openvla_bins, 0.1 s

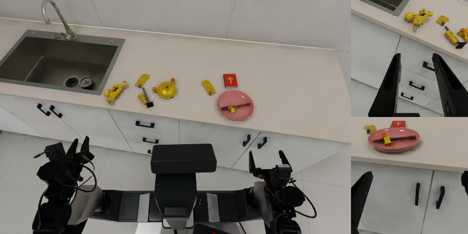R 344 140 740, -1 -85 53, 100 -2 -2, 105. L -343 86 708, -5 -73 68, 95 -24 -19, 40. Camera 798, -2 -50 -87

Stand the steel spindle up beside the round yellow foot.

128 128 128 128 128 128 253 134 117 129 122 134 129 97
